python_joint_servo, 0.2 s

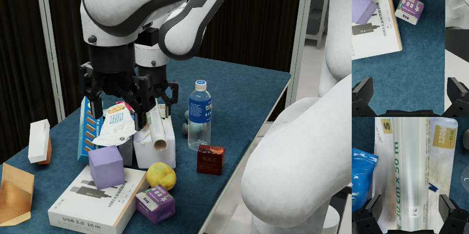R joints 10 5 7 -142 0 147 27, 456 -105 121, 0 1 -100, -81 -58 -1, 66. L joints -1 -41 -1 -154 -1 112 44, 324 237 310, -1 -1 -100, -100 1 1, 85. Camera -87 796 703, 40 -77 -49, -89 -46 0
right.servo_j([0.182, 0.091, 0.124, -2.473, -0.007, 2.566, 0.470])
right.gripper.move(0.066)
left.servo_j([-0.018, -0.720, -0.013, -2.686, -0.015, 1.954, 0.770])
left.gripper.move(0.085)

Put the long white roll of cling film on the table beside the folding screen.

right.servo_j([0.185, 0.099, 0.118, -2.473, -0.049, 2.576, 0.493])
